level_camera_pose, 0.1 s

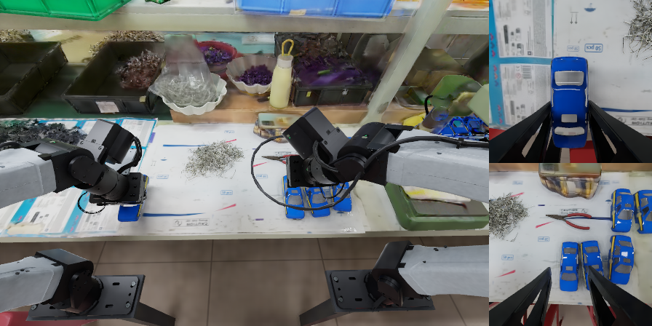R 145 441 330, -5 84 54, 100 2 7, 55. L -274 498 298, -4 94 34, 100 2 7, 52. Camera 552, 1 77 63, 100 -2 0
R536610333495584554600502507055 L431624324496594534600502507052

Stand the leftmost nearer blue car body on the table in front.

R536615333500583556600499501054 L430627324499594533600500503026
